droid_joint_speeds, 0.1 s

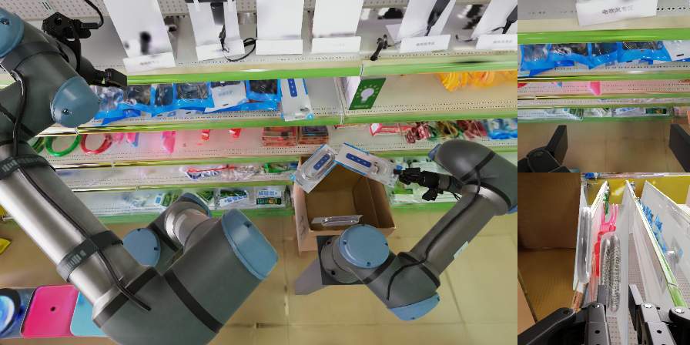R joints -140 -171 -60 -122 146 94, 409 -658 -173, 29 95 -7, 0 7 100, 22. L joints -45 -53 -110 -84 70 41, 375 362 444, 51 2 -86, 0 -100 -2, 88. Camera -154 -33 953, 46 1 -89, -2 -100 -2

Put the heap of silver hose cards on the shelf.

[0.06, 0.29, -0.25, 0.33, -0.25, 0.18, 1.00, 0.00, 0.00, 0.00, 0.00, 0.00, 0.00, 0.00]
